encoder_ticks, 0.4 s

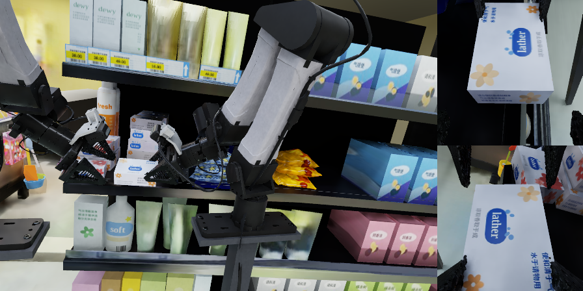R joints 17 71 9 18 -45 -55, 197 -48 48, 29 82 -50, 94 -14 31, 55. L joints -10 83 26 -11 52 85, 211 55 47, 8 -82 -57, -95 12 -31, 94. Camera -415 -3 282, 92 -32 -24, -29 -95 14
2239,2850,2149,2249,1532,1423,55,1937,2997,2347,1926,2640,3011,94

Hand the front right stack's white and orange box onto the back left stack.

2237,2850,2145,2267,1532,1424,49,1937,2997,2347,1926,2640,3011,94
